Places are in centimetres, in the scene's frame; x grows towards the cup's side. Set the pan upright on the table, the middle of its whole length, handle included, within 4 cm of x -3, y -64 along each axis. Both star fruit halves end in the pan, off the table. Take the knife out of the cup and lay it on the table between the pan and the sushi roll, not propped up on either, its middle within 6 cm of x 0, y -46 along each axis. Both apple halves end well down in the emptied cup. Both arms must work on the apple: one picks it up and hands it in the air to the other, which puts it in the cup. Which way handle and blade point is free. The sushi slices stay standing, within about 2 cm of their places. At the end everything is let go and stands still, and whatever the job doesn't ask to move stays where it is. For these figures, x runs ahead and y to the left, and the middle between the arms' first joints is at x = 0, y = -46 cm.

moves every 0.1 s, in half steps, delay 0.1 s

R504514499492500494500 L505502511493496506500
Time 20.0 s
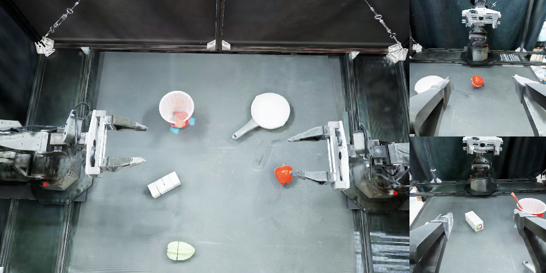C573 R548687301400501500500500600067 L468686307600499499499494400067

R508528498485500487500 L508506525484490512500
R514548499470502476500 L517508545471480523500
R518560496462504470500 L524508566460472532500
R519568495456506463500 L525510572453468536500
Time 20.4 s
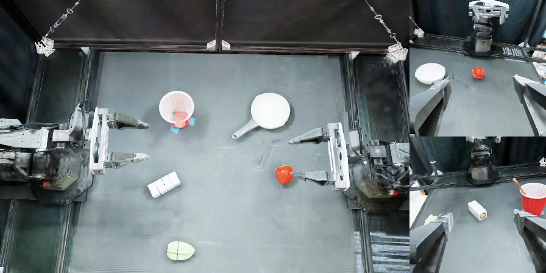C573 R550693301401511501502511599067 L470689311599510505506483402067

R519572495453510460500 L523510571453466536500
R518568498455514459500 L521510565453466538500
R516562498457516459500 L519510563455466537500
R514558499463518457500 L518510559455466537500
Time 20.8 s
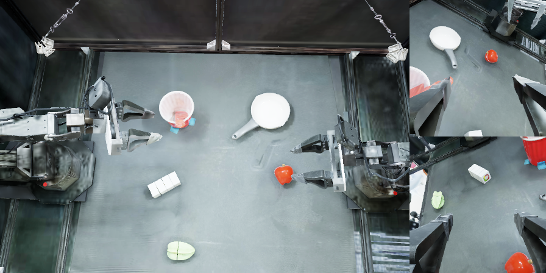C573 R554707301406535501515537592067 L474692321592537516532458415067

R510552498465520457500 L517510556455464535500
R510548498469522456500 L516510550455464535500
R507544496471522455500 L513510546455466535500
R507540496475524455500 L510510543455464535500
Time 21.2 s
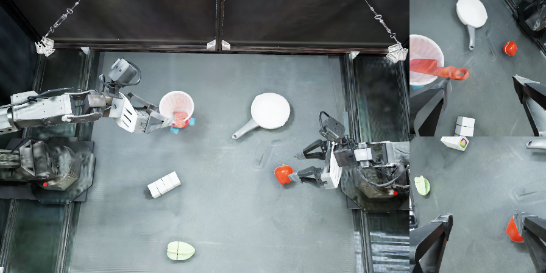C573 R558718301420560503540550577067 L477697329576563518559447438067

R505540497477526454500 L509510539455464535500
R503536497481528453500 L510510535455464535500
R501534498483530453500 L509510531455464535500
R502532500489534453500 L506510525457464537500
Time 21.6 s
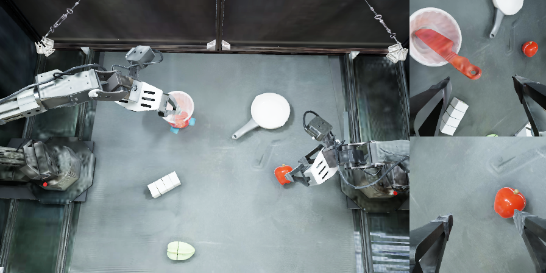C573 R560727302442582505568544559067 L479702334554583511582451469067

R502530500491534455500 L505510521457466537500
R500528498498534455500 L502510518458468539500
R500526500500534457500 L502510516458468541500
R498522500505532460500 L498508511463470542500
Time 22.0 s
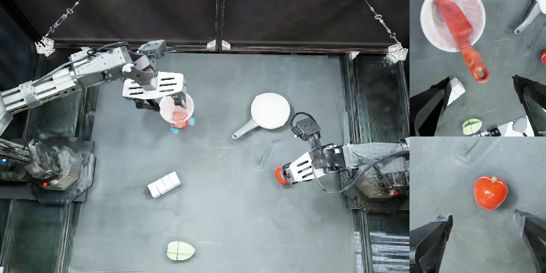C573 R562734302475596511592520535067 L480708337526596492597474501067

R496518501506532464500 L497508507466472541500
R496510499508524473500 L497502505474480531500
R496506499508518482500 L497496507483484523500
R493498497504508491500 L497488507492490510500
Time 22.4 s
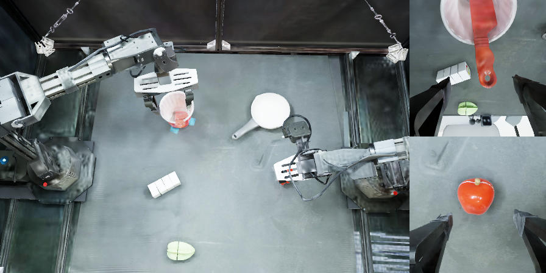C573 R562738302495599516598501520067 L480711337507597478599496515067

R494494499 L497484507499494502500
R493490497 L498482509
R493492497 L498482509
R493490497 L498482509
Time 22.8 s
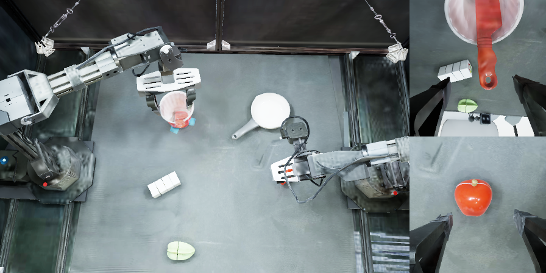C573 R562739302500599517598497517067 L480712337503597475599501517067

R493490497 L498482509
R496492499 L497484507
R496494499 L497486505
R496496499 L499490502
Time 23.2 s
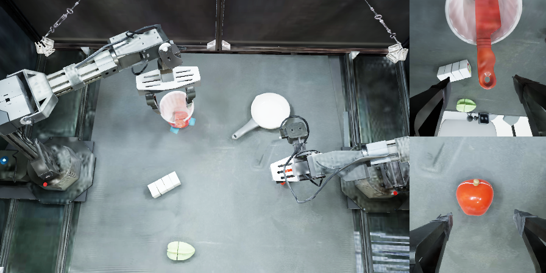C573 R562738302499599517598498517067 L480711338505597476598500518067

R498496499 L500492500
hold
hold
hold
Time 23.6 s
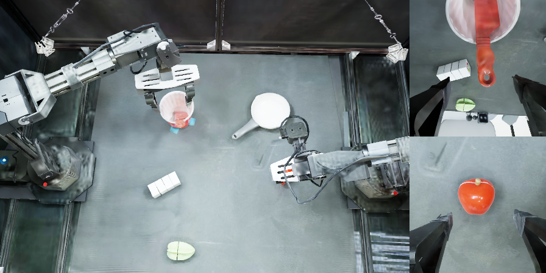C573 R561737302498598517598498518067 L480710338505597476598499519067

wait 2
R496526501 L503518497500502500494
R493552504500504500500 L511538493500502500494
R496574507 L514566489498502500488
R503584512 L516586482499504502489
R505570513 L513584478497504505493
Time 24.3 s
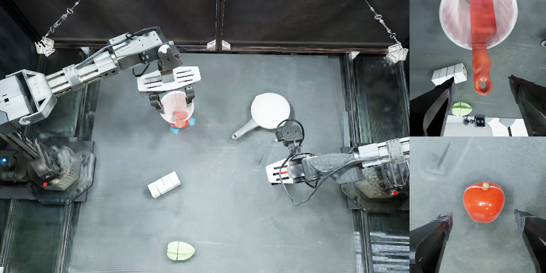C573 R559745302497598517599500517067 L482715338507597477598497520056

R508554515 L507574476497504505500
R511534510 L501560479497504505500
R512520507 L498550482
R512512507 L498536484
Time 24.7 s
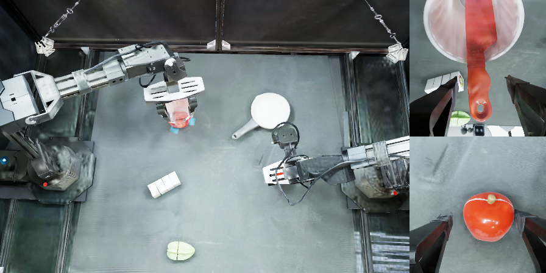C573 R558752303497598517599500517067 L484724336507597477598497520052

R512510507 L497526486
R514510507501502496494 L497520486499504504494
R510508506501502498494 L497518486499504504494
R505504503500502498488 L497516488497504503488
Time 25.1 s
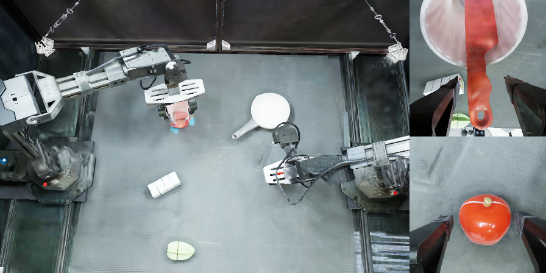C573 R560753304498598518599499517063 L484726336507597477598497520048

R502502501500502498488 L495516489497502505488
R500500502500500500488 L496512493499502502488
R500500498500500500488 L499508494499502502488
R500500500500500500488 L499506496498500500488
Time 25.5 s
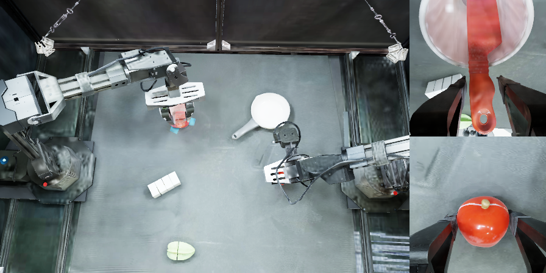C573 R560754304499598518599499516052 L483727335506597476598499519031

R500500500500500500494 L500502498500500500488
R500500500500500500494 L500502498500500500488
R502500500500500500494 L498502500500500500494
R502500500500500500504 L498502500500500500494
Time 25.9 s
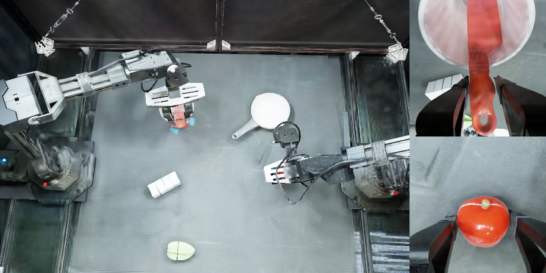C573 R560754304499598518599499516052 L483728335505597476598499519027

L500500500500500500494
L498500500500500500504
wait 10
R498492500496504509500 L501480494
R498482500494510520500 L504458489
R490464502489520540500 L506424480
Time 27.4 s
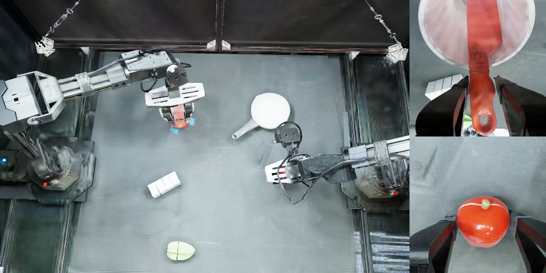C573 R561753304496599517599501514052 L483727335505597476598499518027

R485450506483526551500 L512394471504500499500
R480442511481532558500 L519372457516502496500
R478442513481534560500 L520364446524502496500
R471444517481534560500 L526378434534504498500
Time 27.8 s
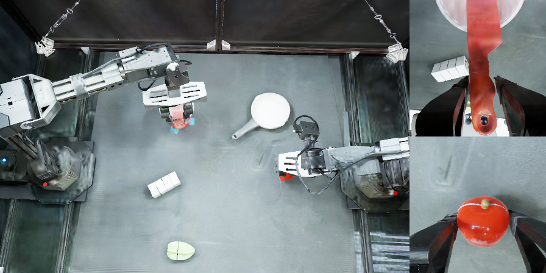C573 R559745305470595511595531496052 L484713328502598479598502518027

R468444522479536560500 L529392430541502501500
R460444532479538558500 L541450422550504503500
R456444539478540556500 L554504417557504505500
R446446548477542553500 L563550419561504506500
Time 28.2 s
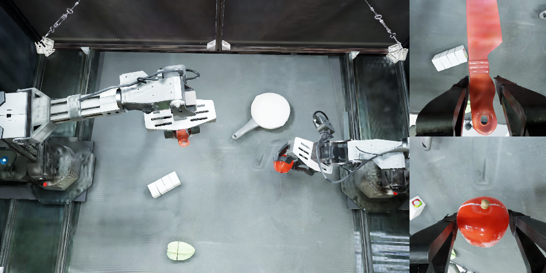C573 R554736309441580511574560470052 L489701315497600504599502516027

R439446555477542551500 L568566422563504504500
R428450570475544549500 L564580431558504503500
R420454580473544550500 L560588439552504502500
R410458589474540547500 L552598449546502502500
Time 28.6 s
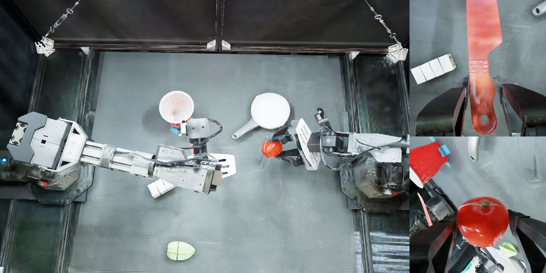C573 R544729319423561519542570443052 L498716300492592538599503514027

R404458590480534544500 L547602456541502501500
R419464573485524534500 L544606461537502500500
R437472556490518527500 L543608463534502498500
R461480534496510517500 L531596476522500497500
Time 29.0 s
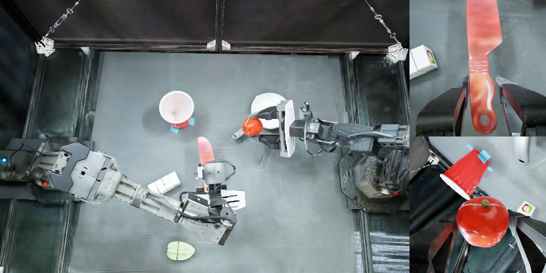C573 R531725332416547528513567427052 L504738292489579560599504513027

R477484518500504510500 L522584487513500495500
R486486510501502506500 L517556494504500493500
R488486509 L515536501502500491500
R489484507 L511522502501500494500
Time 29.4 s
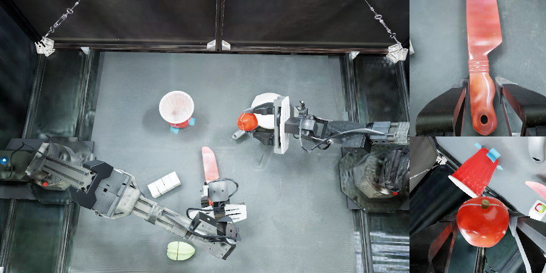C573 R528724334416544530508566425052 L506754289489575566599504513027

R489486507 L509520502
R491488504 L508508500
R495494503 L507504503
L506504501499498496518
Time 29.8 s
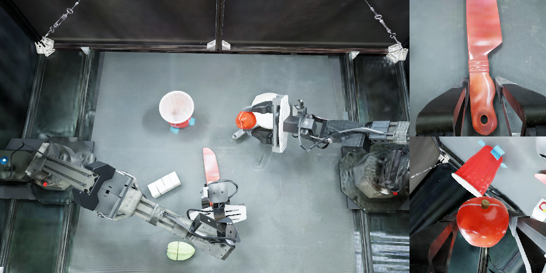C573 R527723335415543531507567426052 L507757289490574566599502512027

L504504501500498498518
L504504501500498498512
L504504501
L504504501
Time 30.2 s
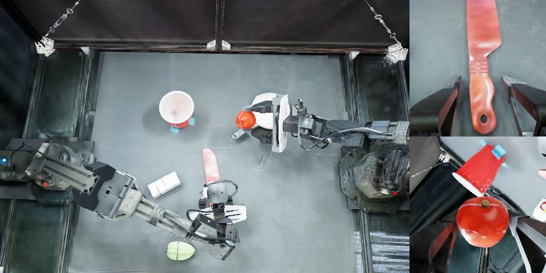C573 R527723335415542531506567426052 L507757289490574567599502513043

L504504501
L504504501
L504504501
L504504501
L504504501
L504504501
L504504501
L504504501
L504504501
L504504501
L504504501
L504504501
L504504501
L504504501
L504478501
L504452501
L507408523499510488506
L514364544500520473506
L518340570501532461511
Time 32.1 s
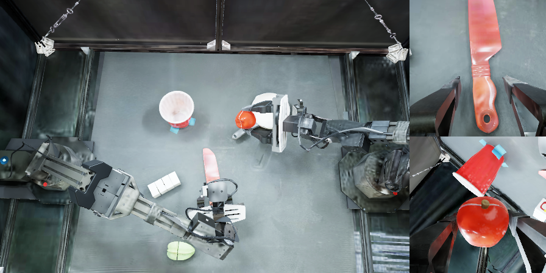C573 R527723335415542531506567426052 L507748291496574567600499507048

L517340589504538454508
L518348603505542450512
L519354606506544449508
L531382614506546449508
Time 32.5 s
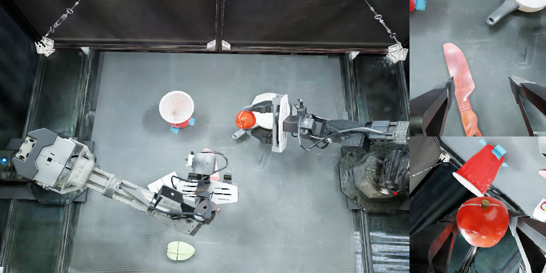C573 R527723335415542531506567426052 L509727303528571564596476485061

L544408617506548447500
L546442598506538457500
L541464577507528468500
L526478539506518482500
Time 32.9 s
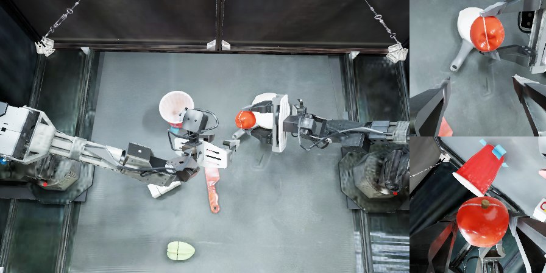C573 R527723335415542531506567426052 L516716321560559554580453462067

L512480518504510491500
L506478507503502493500
L504476507503500493500
L503480505
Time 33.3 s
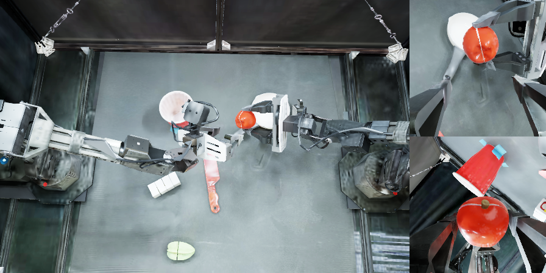C573 R527723335415542531506567426052 L518716324566555551575450457067

L503478505
L501484506
L501488506
L503492503
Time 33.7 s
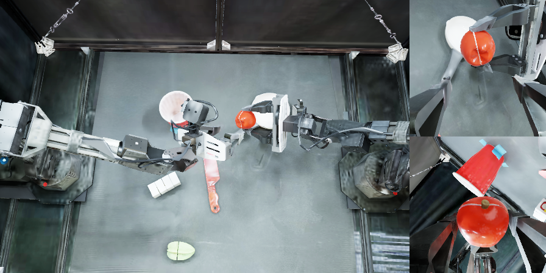C573 R527723335415542531506567426052 L518714324567554551574449457067

L502494501
L500496502
L502496501
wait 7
L512510516
L526520531
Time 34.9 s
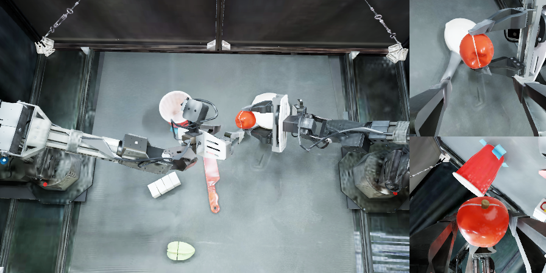C573 R527723335415542531506567426052 L519713325567553552574448457067

L536532541
L541538542
L536534529
L529526518
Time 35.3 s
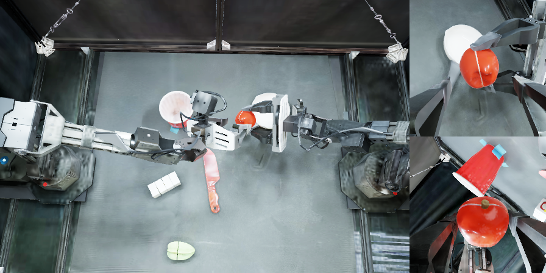C573 R527723335415542531506567426052 L524717331567553552574448458067

L516518508
L509510502
L501506498499502502494
L502506500499500502494
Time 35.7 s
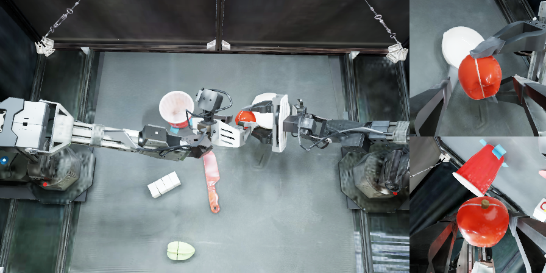C573 R527723335415542531506567426052 L527719333567553552574448457066

L501506498500500502488
L500506500500500502488
L500504498500500502488
L500504498500500500488
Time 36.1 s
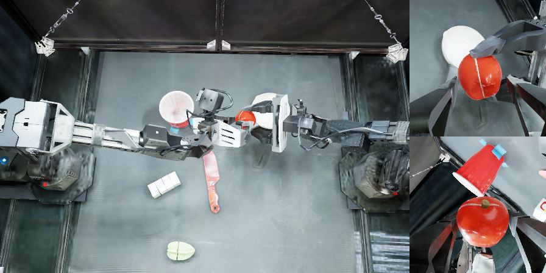C573 R527723335415542531506567426052 L527719333567554552574448458050

L500502498500502500488
L501502498500502500488
L499502496500500500488
L500502498500500500488
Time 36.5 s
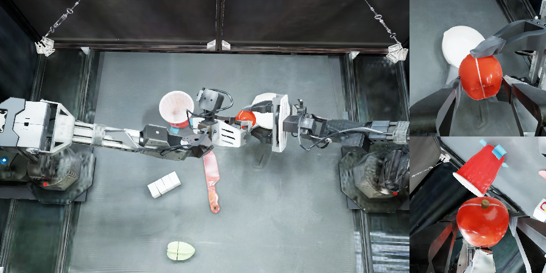C573 R527723335415542531506567426052 L527719333567553552574449457044

L500502498500500500494
L499502496500502500494
L499502496500500500494
L500502498500500500504
